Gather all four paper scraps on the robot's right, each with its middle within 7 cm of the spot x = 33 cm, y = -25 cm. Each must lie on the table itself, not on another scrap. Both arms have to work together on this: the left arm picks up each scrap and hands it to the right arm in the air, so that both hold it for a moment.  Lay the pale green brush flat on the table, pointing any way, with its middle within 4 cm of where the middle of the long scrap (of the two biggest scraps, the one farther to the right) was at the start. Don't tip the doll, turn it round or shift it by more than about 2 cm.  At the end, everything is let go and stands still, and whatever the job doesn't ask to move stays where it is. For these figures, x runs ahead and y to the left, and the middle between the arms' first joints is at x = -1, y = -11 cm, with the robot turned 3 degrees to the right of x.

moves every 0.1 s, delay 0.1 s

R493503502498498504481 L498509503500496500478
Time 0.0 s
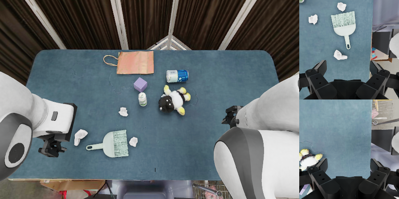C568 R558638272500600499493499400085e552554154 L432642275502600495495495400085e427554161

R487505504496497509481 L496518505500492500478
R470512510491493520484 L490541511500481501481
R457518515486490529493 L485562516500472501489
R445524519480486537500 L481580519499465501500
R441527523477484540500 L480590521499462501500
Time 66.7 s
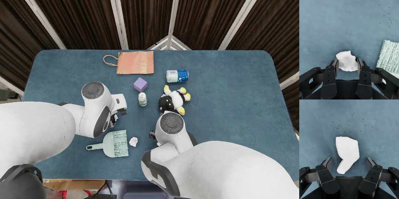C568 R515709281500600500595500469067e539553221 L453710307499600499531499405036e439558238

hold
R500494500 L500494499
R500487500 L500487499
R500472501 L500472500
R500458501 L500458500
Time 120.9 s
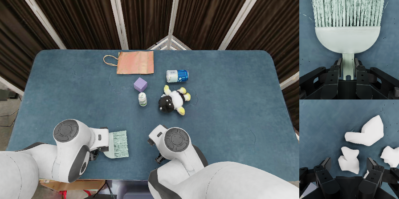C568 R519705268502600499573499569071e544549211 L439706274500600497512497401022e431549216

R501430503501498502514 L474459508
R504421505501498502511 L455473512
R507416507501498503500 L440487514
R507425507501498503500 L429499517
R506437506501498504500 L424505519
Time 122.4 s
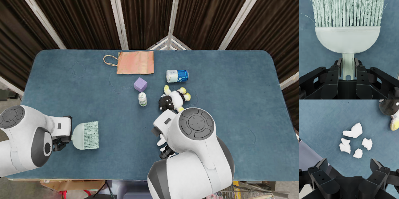C568 R522668270500600500572500569085e557548172 L407696283500600499511499401022e424547209

R501500504 L496503503
R501500503 L499501502
hold
L502499500
L502498500
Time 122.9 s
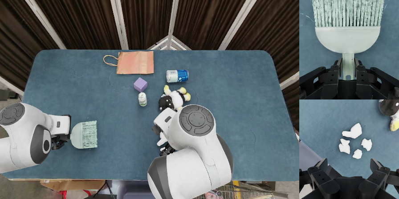C568 R522668271500600499572500569085e556547174 L405697284499600498511498401022e424548212

L502499499
L502499499
L502499499
L502499498
L502499498
L502499498
L502503499
L502508500
L501517501
L501525501
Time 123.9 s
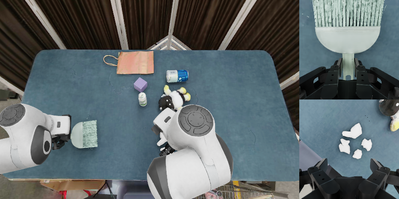C568 R522668271500600499572500570085e556547174 L405697284499600499512499401022e423548213

L500531501
L500533501
L500528502
L500523503
L500515505
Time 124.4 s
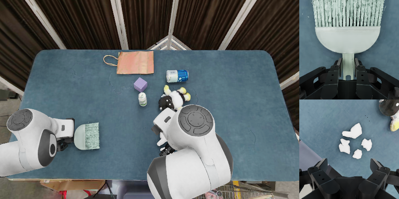C568 R522668271500600499572500570085e556547174 L405705283499600500511500401022e422550221

L499509506
L499505507
L499504507
L499503507500499499526
L499503506500499499526
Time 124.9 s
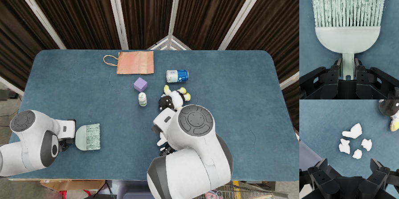C568 R522668271500600500572500570085e556547174 L405708283499600499511499401022e421551224

L499504505500499499526
L499504503500500500518
L498503501500501500510
L499502500
hold
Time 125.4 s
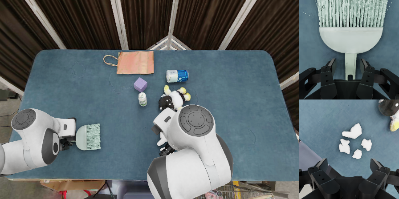C568 R522668272500600500572500569085e556547174 L405709284499600499512500401048e421552226

hold
hold
hold
hold
hold
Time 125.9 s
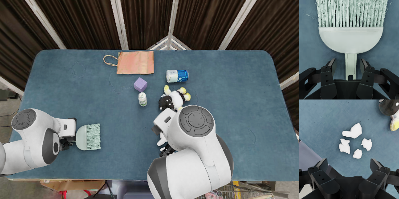C568 R522668271500600500572500569085e556547174 L405709285499600500511500401048e421552226

hold
hold
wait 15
L500493500
L500487500
L500471500
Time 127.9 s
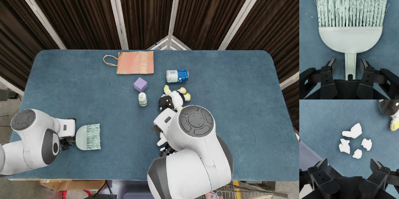C568 R522668271500600500572500569085e556547174 L405708285499600500511500401048e421551224

L500458499
L500441498499500500537
L500430497499500500537
L500419496499500500534
L499413496499500501526
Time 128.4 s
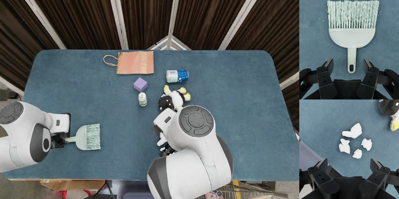C568 R522668271500600500572500569085e556547174 L406693285500600500512500401063e424547209

L498420496500500501518
L497430497500500502510
L496454497
L495474497498500502500
L495489498497500502500
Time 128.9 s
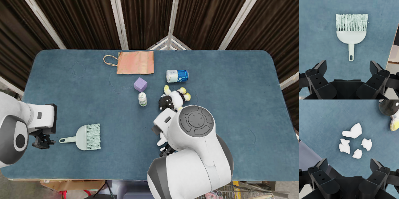C568 R522668271500600500572500569085e556547174 L407668285501600502512502401085e429547183

L494497499496500502500
L494499500496500503500
L494499500497500503500
L493498501497500503500
L494498501497499502500
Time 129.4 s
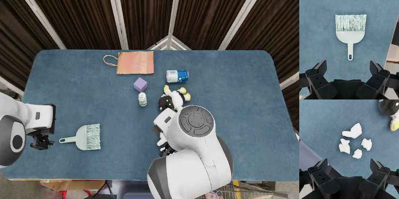C568 R522668271500600500572500569085e556547174 L407666284501600501511501401085e429547181

L495499502498499502500
L496500502
L497502501
L498502500
hold
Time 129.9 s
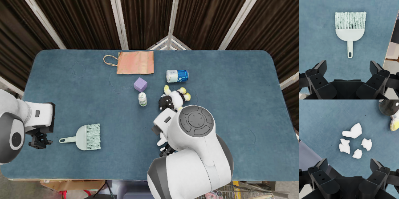C568 R522668271500600500572500569085e556547174 L405666284499600499511500401085e429547182

hold
hold
hold
hold
hold
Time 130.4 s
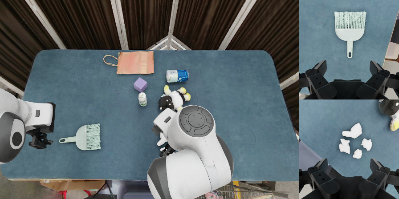C568 R522668271500600500572500569085e556547174 L405666284499600499512499401085e429547183

hold
hold
hold
hold
hold
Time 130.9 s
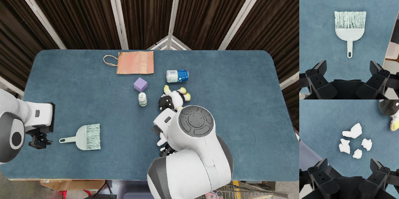C568 R522668271500600500572500569085e556547174 L405666284499600499512499401085e429547183

hold
hold
hold
hold
hold
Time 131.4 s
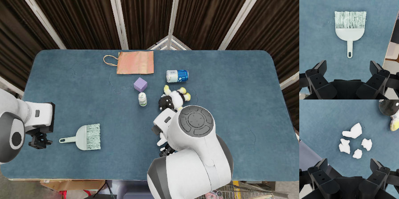C568 R522668271500600500572500569085e556547174 L405666284499600499512499401085e429547183

done
